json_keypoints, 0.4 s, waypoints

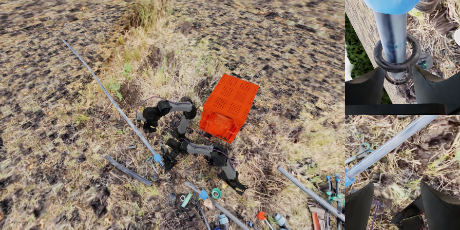R 230 -389 304, 44 -38 -81, -64 -77 1, 68. L 318 -123 134, 86 -4 -51, -50 10 -86, 39. Camera 557 176 1324, -42 -42 -81, -71 70 0
{"right": {"points": [177.6, -344.1, 402.1, 258.4, -355.6, 303.7, 202.4, -423.4, 305.0]}, "left": {"points": [214.4, -118.2, 195.1, 302.9, -120.6, 109.0, 332.4, -126.2, 159.4]}}

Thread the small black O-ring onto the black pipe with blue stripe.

{"right": {"points": [178.2, -344.0, 402.4, 258.9, -355.1, 303.8, 202.7, -423.3, 305.1]}, "left": {"points": [210.2, -121.5, 197.2, 307.5, -138.2, 128.3, 317.4, -140.0, 145.6]}}
